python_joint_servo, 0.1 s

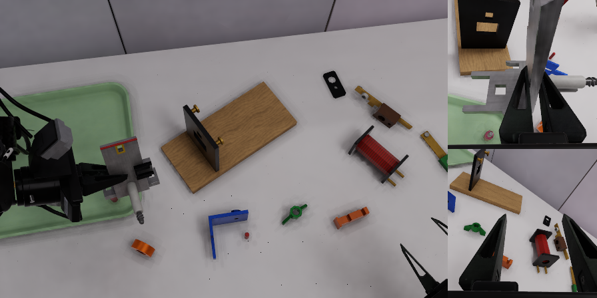R joints 25 38 -15 -20 6 -27, 177 -237 207, 86 51 -1, 47 -79 40, 51. L joints 0 109 -78 36 -70 48, 336 171 155, 10 -94 -31, -93 -20 30, 8. Camera 71 47 912, 36 -5 -93, -14 -99 0
right.servo_j([0.440, 0.659, -0.254, -0.353, 0.107, -0.464])
right.gripper.move(0.051)
left.servo_j([0.005, 1.897, -1.359, 0.637, -1.222, 0.846])
left.gripper.move(0.008)

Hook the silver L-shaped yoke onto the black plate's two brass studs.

right.servo_j([0.491, 0.766, -0.292, -0.408, 0.135, -0.533])
right.gripper.move(0.049)
left.servo_j([-0.063, 1.820, -1.320, 0.635, -1.229, 0.757])
left.gripper.move(0.000)
